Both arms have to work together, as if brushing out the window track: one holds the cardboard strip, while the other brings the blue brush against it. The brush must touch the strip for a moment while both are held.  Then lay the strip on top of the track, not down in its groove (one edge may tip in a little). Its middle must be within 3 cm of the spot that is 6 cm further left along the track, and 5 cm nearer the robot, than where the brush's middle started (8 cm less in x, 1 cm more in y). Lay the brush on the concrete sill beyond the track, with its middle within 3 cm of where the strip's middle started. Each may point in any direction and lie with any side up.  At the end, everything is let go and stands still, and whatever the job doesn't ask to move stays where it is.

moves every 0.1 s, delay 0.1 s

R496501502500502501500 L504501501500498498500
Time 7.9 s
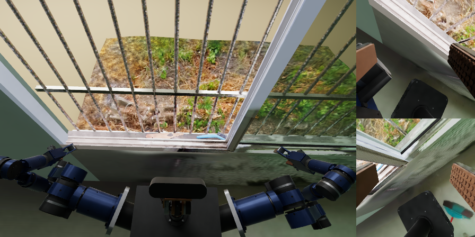C556 R631720345492583554575541448075 L372721353501583556583468545075

R491502504500503501500 L510502503499496497500
R482505507498506502500 L519506505498491494500
R474508511497510503500 L527511506496487491500
R467514514495514503500 L537515508494483488500
R459518517495516504500 L545518509493479485500
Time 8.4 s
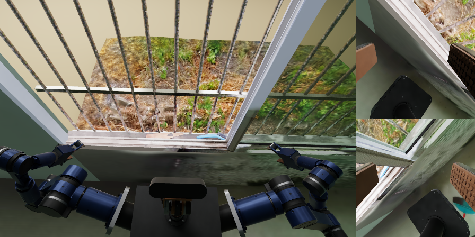C556 R621722351494584554562545436075 L383724356503584554568458560075

R454524518494518503492 L548520510492479485500
R450526520494519502492 L550521511492480485500
R449528518493517500490 L551521512492483487500
R447528516493517499495 L551521512492485488500
R446530516493518500494 L552521512492489489495
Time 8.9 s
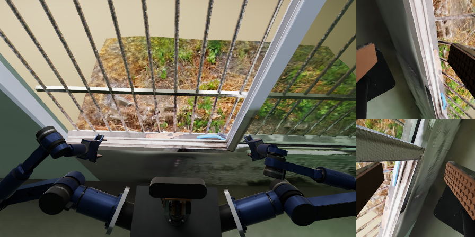C556 R598732363504588548530544416066 L407732363509588547527452584075

R446532517493517500495 L552521513493492490495
R452536521493514500492 L552522513493495491494
R456539525493512500494 L553522513494498492500
R472542534493503500492 L553521514494500492495
R487543542493494500495 L552521513494503493500
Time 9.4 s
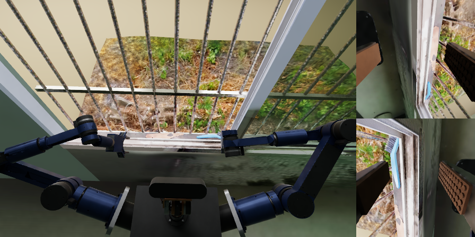C556 R570751379515593533499534406054 L440743372522590537502461592069

R495541546494490500493 L551521514494503493493
R496540548495487500495 L552521514493502493500
R499537544497491500494 L552522514492502494494
R500535540498495500500 L552522515492503494500
R502530530498497500500 L550521514492503494494
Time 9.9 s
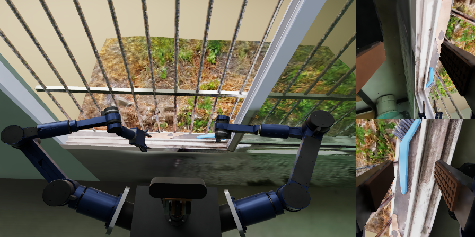C556 R569772405510596528515526405045 L468754382535590526502472596060

R504525521 L548520514492502495500
R503517514 L540517511494501496495
R502510507 L533513508495501497500
R500504503 L522509504496501498500
L513505501497501499500
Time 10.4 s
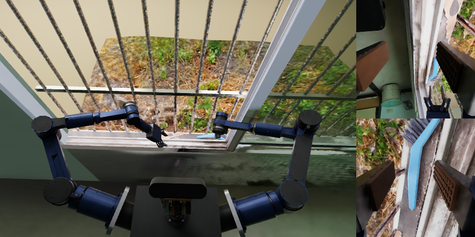C556 R571781414510596526516525404044 L488762389542589515503482598054

L506502499
L503500498
L502500498
L502500498
L501500498
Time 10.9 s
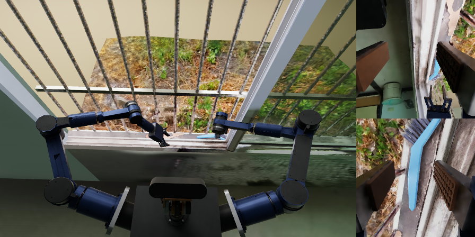C556 R571782414510596526517525405044 L492764390543589513503485599054

L501500498
hold
R502505501499501500500
R503509503498502500500
R506519506497503500500
R508527509496504499500
R507528507498503499500
R504527505
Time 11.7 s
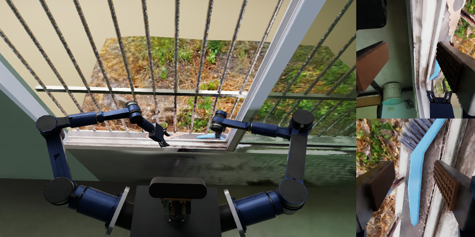C556 R574791418511597522512521403044 L492764389543589512503485599054

R503520503
R501514502
R500507501
hold
hold
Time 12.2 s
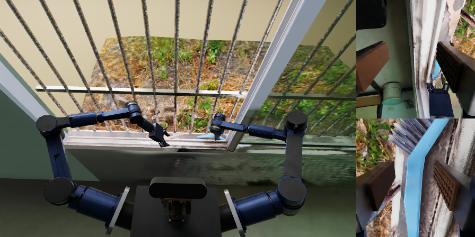C556 R575799419511597522512520403044 L492764389543589512503485599054

hold
R501501500
R501501500
R500502500
R500502501
R501502501
R500502500
R500502500
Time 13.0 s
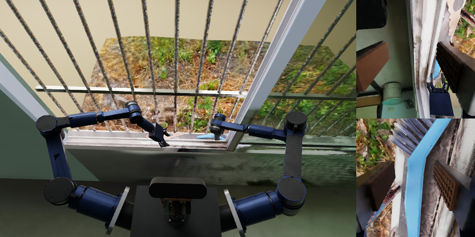C556 R575799419511597522512520403044 L492764389543589512503485599054

R501503500
R501503500
R500502500
R500502500
R501502500
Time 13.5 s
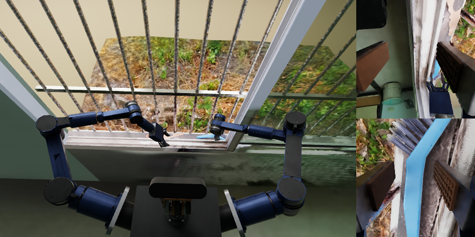C556 R575800419511597522512520403044 L492764389543589512503485599054

R501502500
R501502501
R500502501
R500502500
R501503500
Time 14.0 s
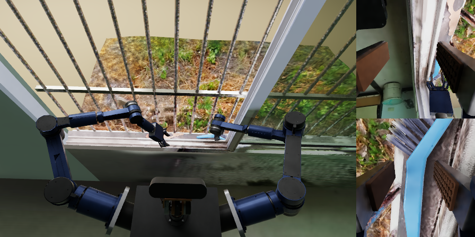C556 R575801419511597522512520403044 L492764389543589512503485599054

R501503500
R500500500
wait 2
R501499499
R501498499
hold
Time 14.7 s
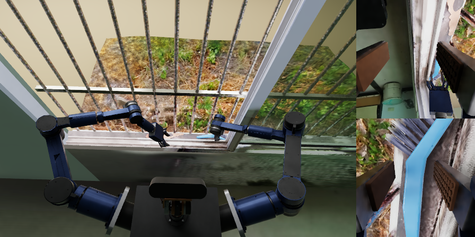C556 R575802419511597522512520403044 L492764389543589512503485599054

R500498500
R500496500
R500498500500500500494
R500500500500500500494
R500500500500500500488
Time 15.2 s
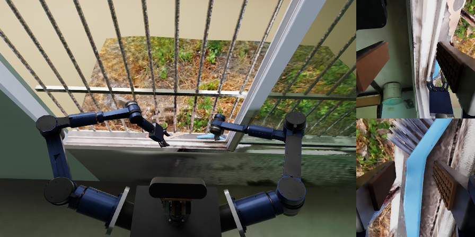C556 R575801419511597522512520403040 L492764389543589512503485599054

R500500500500500500488
R500500500500500500488
R500500500500500500488
R500500500500500500488
R500500500500500500489
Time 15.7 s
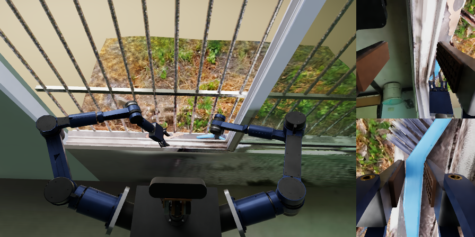C556 R575801419511597522512520403021 L492764389543589512503485599054

R500500500500500500489
R500500500500500500494
R500500500500500500494
R500500500500500500494
R500500500500500500504
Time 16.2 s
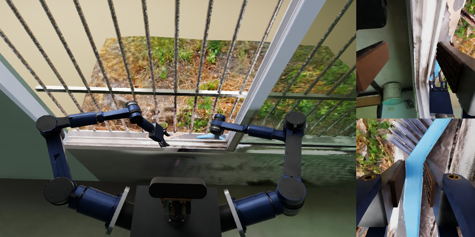C556 R575801419511597522512520403020 L492764389543589512503485599054

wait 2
R500496500
R500492500
R500484499
R499478498
R493473495 L504500500
R486469490 L508501500
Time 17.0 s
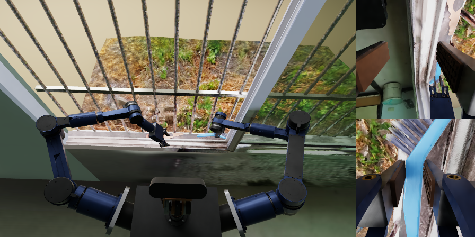C556 R574794418511597521512520403020 L492764389543589512503485599054

R479472483 L517502501501500499500
R474477477501501500500 L524504502501500498500
R473483473500503500500 L526505502501501498500
R472487470500504500500 L527504502
R472490469500505500500 L527504501501500499495
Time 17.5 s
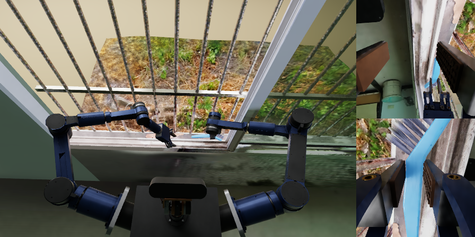C556 R563781408512597521509520402020 L501765389545588513503484599054

R473492468500505500500 L527505501501500498495
R478495472500505500500 L527505501
R482498477500504500500 L527504502501501499500
R487499485 L527504501501501498500
R492500491500501500500 L526505501
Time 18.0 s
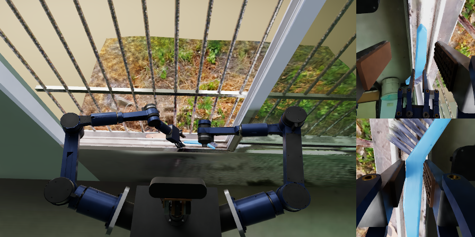C556 R549778393514597520498520402020 L518768390548587514503482598049

R497500496 L518503501500500499500
L512502500
L506501500
hold
hold
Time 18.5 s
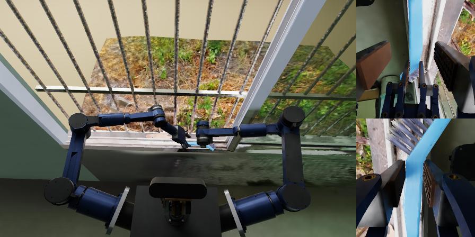C556 R548778391514597520497520402020 L525769390549586514503482598049

hold
L502504502
L504509503
L508516504500500500494
L512520504500500500494
L510517502500500500487
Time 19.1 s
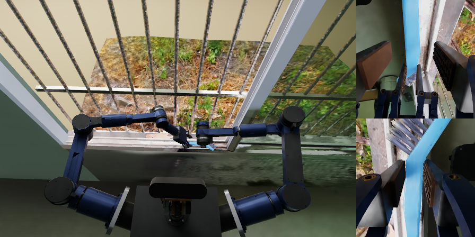C556 R548778391514597520497520402020 L528774392550586514503482598046

L507513501500500500491
L503506500500500500487
L501501499500500500487
L500500500500500500487
L500500501500500500487
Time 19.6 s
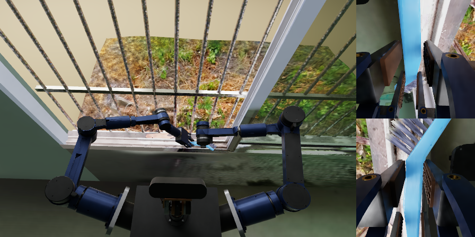C556 R548778391514597520497520402020 L530778392550586515503482598024

L500500500500500500488
L500500500500500500489
L500500500500500500494
L500500500500500500494
L500500500500500500494
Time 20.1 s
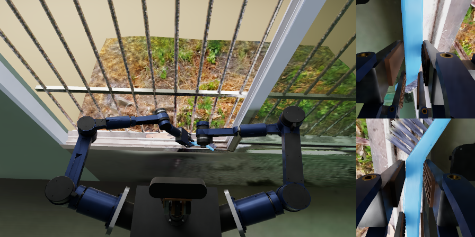C556 R548778391514597520497520402020 L530778392550586514503482598021

L500500500500500500504
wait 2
R500500500500500500523
R500500500500500500523
R500500500500500500517
hold
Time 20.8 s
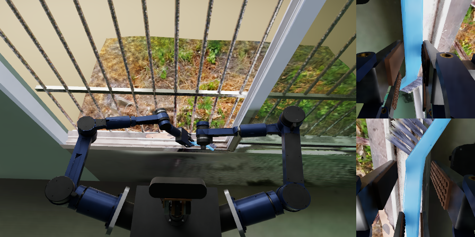C556 R548778391514597520497520402039 L530778392550586514503482598021

hold
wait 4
R500495499
R500491497
R497481496 L496502500
R496472495 L492504499
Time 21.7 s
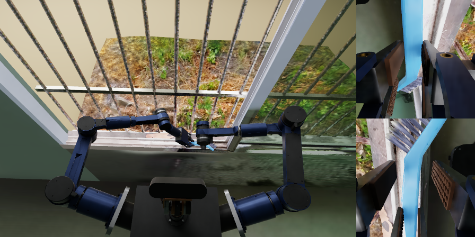C556 R548775390514597519498520402041 L530778392550586515503482598021

R486482506501499504500 L481506499
R476494517502499507500 L471507498
R475502523502498508500 L459504498
R474506525502497510500 L452501498
R474508525501498510500 L449500499
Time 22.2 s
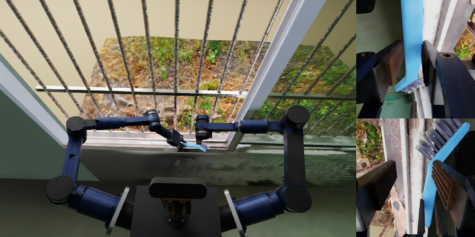C556 R538769397503597523498523403041 L515781392550586514503482598021

R474509525501498510500 L448499498
R473510522502498511500 L447499499
R472511520502498510500 L447499500
R471513517501497510500 L448499499
R469515513501497510500 L449499499
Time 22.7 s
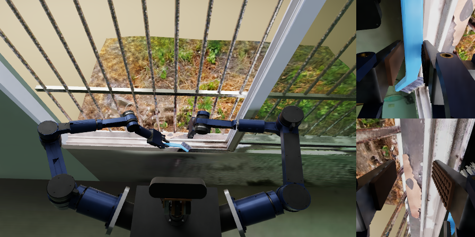C556 R522774410482595526498526404041 L487780391550586515504481598021

R470517512501498509495 L456498500
R470519510501498509495 L464498500
R470520508501498508494 L476499500
R470521507501498508500 L485499500
R472521505501498508500 L493500500
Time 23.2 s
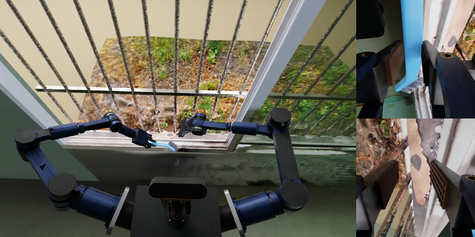C556 R505783417464589528497529404035 L468779392549586515503481598021

R475521503501498507500
R483515501501499504500
R490509499500499502500
R495504499
hold
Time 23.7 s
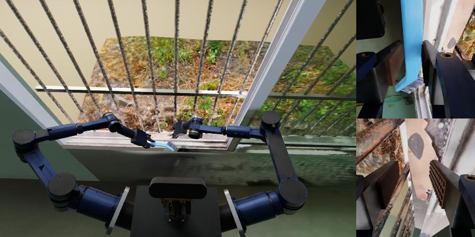C556 R495791419455585529497531405035 L467779392549586515503481598021

hold
hold
R496501501500501500494
R492502501500500500494
R485507501500500500488
R481511502500500500488
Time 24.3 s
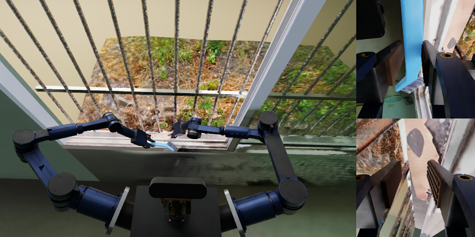C556 R493792420455585529497530405028 L467779392549586515503481598021

R485514501500499500488
R492516502500500500490
R497514502500500500491
R499511501500500500494
R500506500
